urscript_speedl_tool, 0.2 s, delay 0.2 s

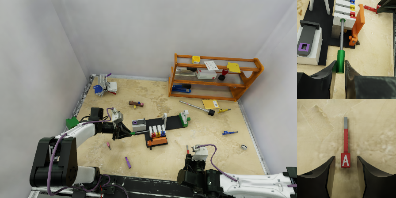R 231 781 209, 6 55 83, 100 -1 -6, 39. L -90 719 332, 96 27 11, 17 -22 -96, 14. Camera 819, 1 79 62, 100 -2 0

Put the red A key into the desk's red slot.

speedl(in_tool([0.000, 0.000, 0.000, 0.00, 0.00, 0.00]), a=5) # right
rq_move(248) # right
speedl(in_tool([0.000, 0.000, 0.000, 0.00, 0.00, 0.00]), a=5) # left
rq_move(255) # left
